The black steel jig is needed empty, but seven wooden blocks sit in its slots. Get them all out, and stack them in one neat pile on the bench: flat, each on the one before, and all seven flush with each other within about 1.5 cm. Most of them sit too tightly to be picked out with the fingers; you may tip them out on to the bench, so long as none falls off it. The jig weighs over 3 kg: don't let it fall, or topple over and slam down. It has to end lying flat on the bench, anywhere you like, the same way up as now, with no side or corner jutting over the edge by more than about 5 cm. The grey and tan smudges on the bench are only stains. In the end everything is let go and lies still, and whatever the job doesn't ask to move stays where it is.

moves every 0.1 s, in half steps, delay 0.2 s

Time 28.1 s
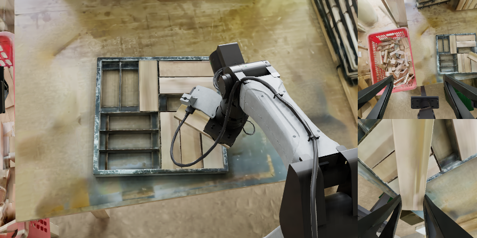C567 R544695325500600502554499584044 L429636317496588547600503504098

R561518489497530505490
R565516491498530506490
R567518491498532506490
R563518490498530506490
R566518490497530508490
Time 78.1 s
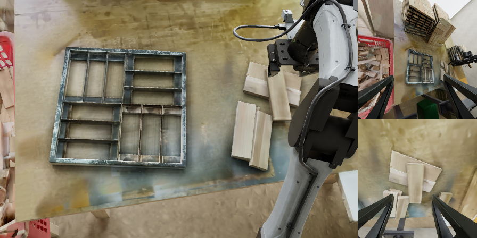C567 R581692364499600501600501506075 L422628320531563572587451505098

R499504494
R498502496
hold
hold
hold
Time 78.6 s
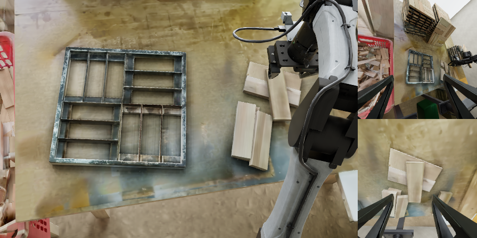C567 R581693363499600500600501507075 L422628320531563572587451505098

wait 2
R499524504
R500546507
R501554513
R502548521
R503542527507502500500
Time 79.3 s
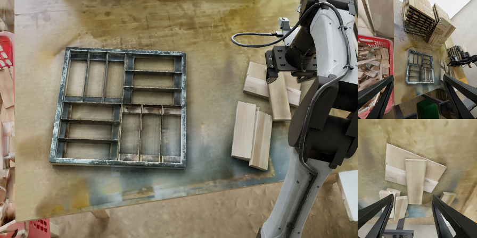C567 R581698362499600497600502507075 L422628320531563572587451505098

R502544521
R502540518
R501536513
R501532513
R501530513
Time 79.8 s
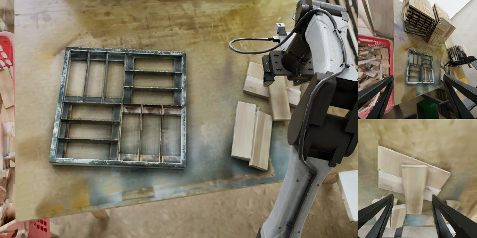C567 R581704364499600499600501507075 L422628320531563572587451505098

R501530513
R502532511
R500526510
R500520507
R500516507
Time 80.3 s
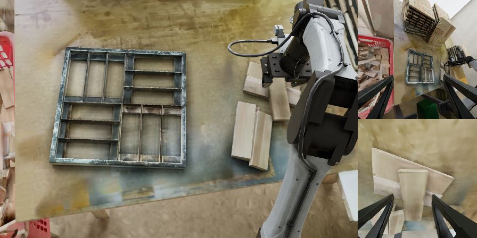C567 R582707365499600499600501507075 L422628320531563572587451505098

R501512506
R499512504
R499512504
R499512504500500500460
R499510502500500500460
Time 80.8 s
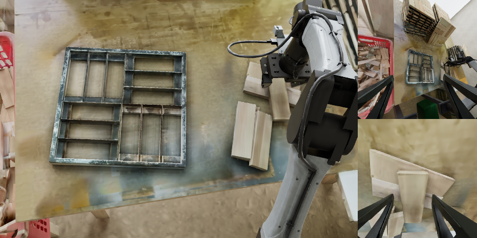C567 R582708365499600500600501507065 L422628320531563572587451505098

R499504502500500500460
R500502500500500500460
R500502500500500500460
R500502500500500500460
hold
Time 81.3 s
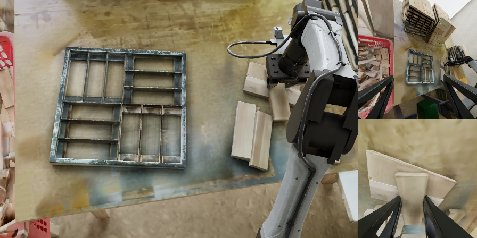C567 R582709365499600500600501507043 L422628320531563572587451505098

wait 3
R498456499
R498410499
R523412484
R545430463503502500490
R557460440
R566458436500502500490
R569450450508498499490
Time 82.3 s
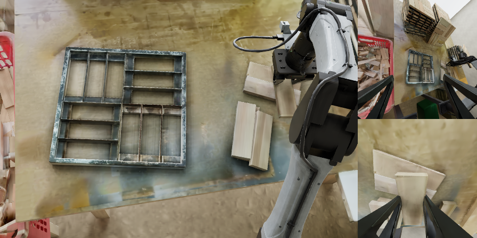C567 R587704360498600496600502504043 L422628320531563572587451505098

R562446463512496496490
R562450463512496496490
R563454466513494495490
R558460465512494496490
R542458478511494495490
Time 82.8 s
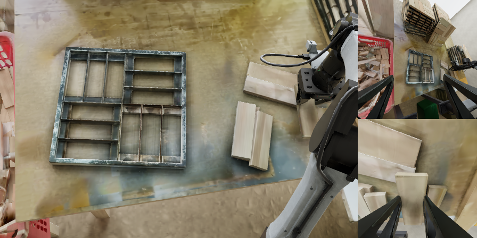C567 R601703348497600494600503501043 L422628320531563572587451505098

R535464488512494494490
R527470492512494494490
R527474489512494494490
R529472493512496494490
R529468496512496494490
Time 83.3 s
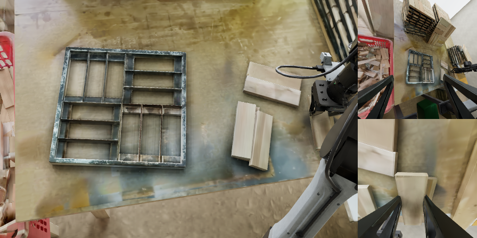C567 R606705343496600494600504501043 L422628320531563572587451505098

R524466500512496494490
R519466501512496494490
R517466500510496492490
R520464499510496492490
R519462501512496494490
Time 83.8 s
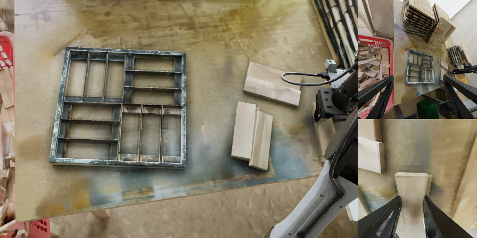C567 R609708341496600495600504501043 L422628320531563572587451505098

R517460504512498494490
R513458506509498494490
R510458507509498494490
R507458507509496494490
R507458507509496494490
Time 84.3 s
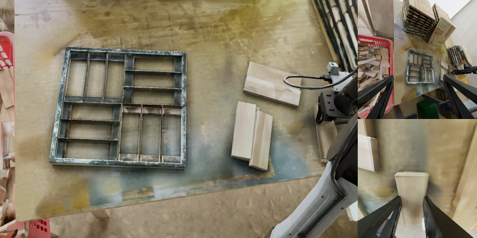C567 R611708340497600496600503501043 L422628320531563572587451505098

R507462507508498496490
R507474505
R504488501
R502496501
hold
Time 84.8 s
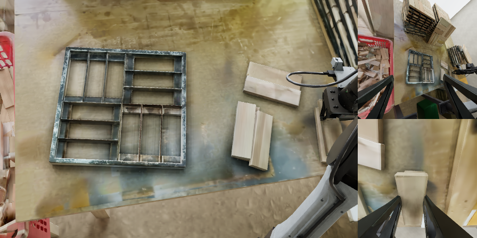C567 R612703341499600500600501502043 L422628320531563572587451505098

hold
hold
hold
hold
hold
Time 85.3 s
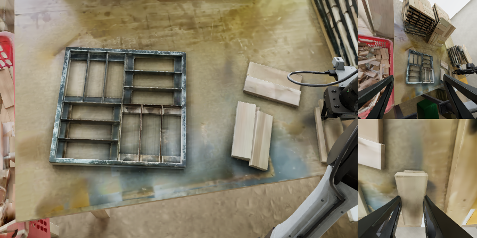C567 R612703341499600500600501502043 L422628320531563572587451505098

R500508497
R500516493
R500520490
R499524487
R500524490
R501524496
R501524498
R501520498
R500516497
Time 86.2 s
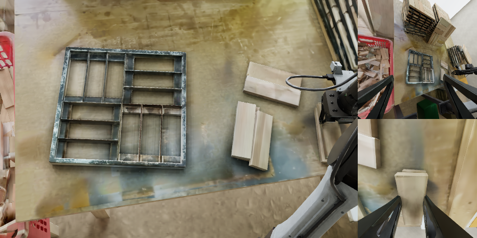C567 R612706340499600500600501502043 L422628320531563572587451505098

R499514494
R497514493
R497514493
R497512493498500499524
R499510494500500500524
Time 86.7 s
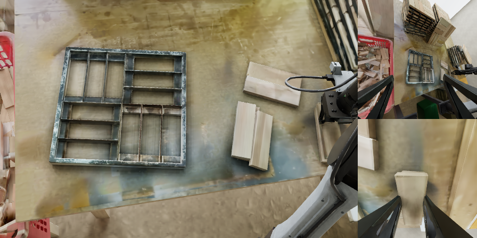C567 R612708340499600500600501502044 L422628320531563572587451505098

R500506497500500500521
hold
hold
hold
hold
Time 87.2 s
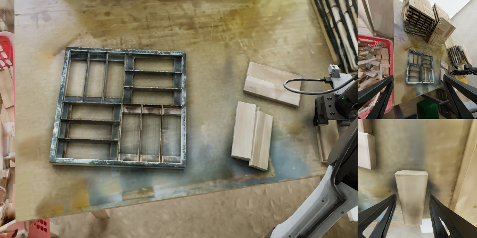C567 R612709339499600500600501502066 L422628320531563572587451505098

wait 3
R500452500
R500406500
R473406501500502500500
R441430498501506498500
R413468485496508502500
R395498486491510506500
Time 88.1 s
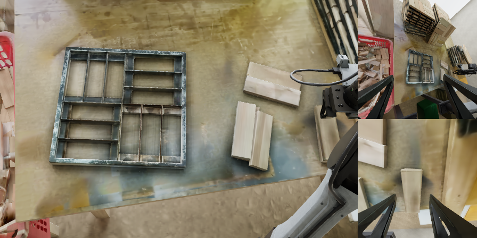C567 R611696340501600504600499502066 L422628320531563572587451505098

R398506492492512504500
R409504495493516503500
R410498496497518500500
R411496499500518500500
R412496500500518500500
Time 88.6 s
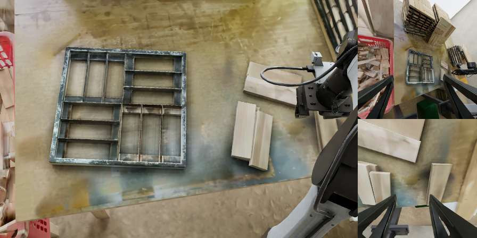C567 R589695338499600500600501499066 L422628320531563572587451505098

R413496503500518500500
R414498504500518500500
R418498502500518500500
R441498500500516500500
R451498500500516500500
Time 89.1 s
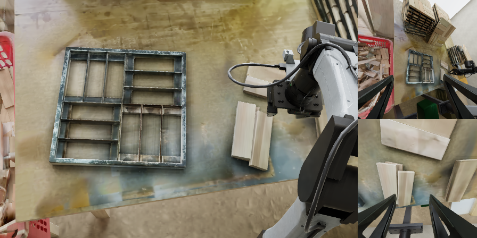C567 R572693338500600500600500494066 L422628320531563572587451505098

R457500499500514500500
R457502499500512500500
R458502500498510499500
R464502502500510500500
R472502502500510500500
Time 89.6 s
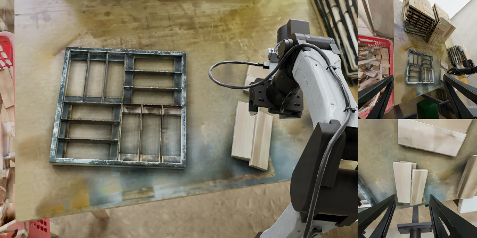C567 R565693337500600500599500490066 L422628320531563572587451505098

R474500502499508502500
R476500500500508500500
R473500501500506500500
R476500500
R481502499
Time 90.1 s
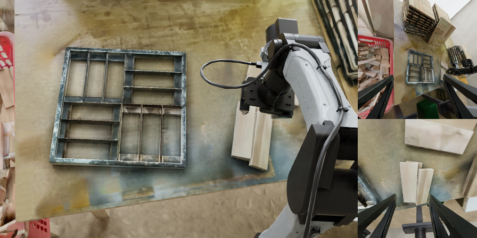C567 R561692337500600501599500487066 L422628320531563572587451505098

R488502499
R491504499
R491504499
R491502499
R492502501
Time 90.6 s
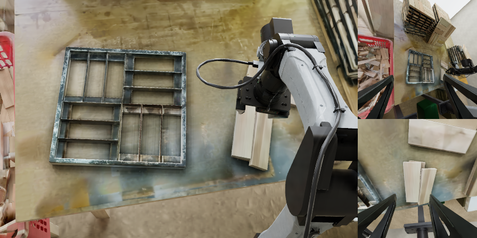C567 R560692337500600501599500486066 L422628320531563572587451505098

R494502501
hold
hold
hold
R503520524
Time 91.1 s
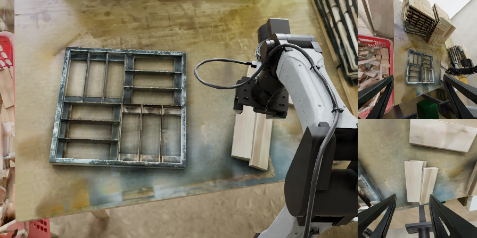C567 R559692337500600501599500485066 L422628320531563572587451505098

R506536548
R509552572
R511560583
R511556568
R509552553
R508548535
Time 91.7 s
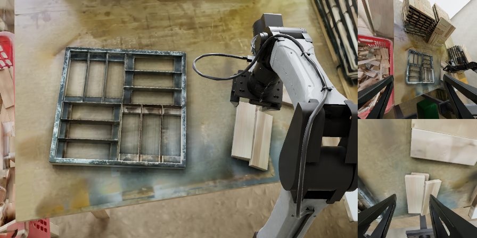C567 R559702348500600499599500485066 L422628320531563572587451505098

R509548528
R508536523
R509524516
R509518508
R509516504
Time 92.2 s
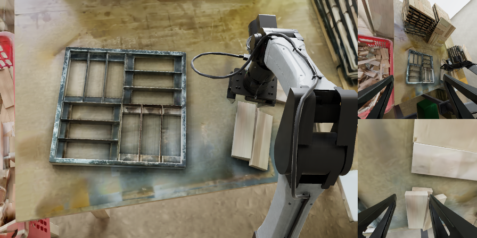C567 R559707351500600501599500485066 L422628320531563572587451505098

R506516492
R505516482
R504514473
R504506481
R504494488
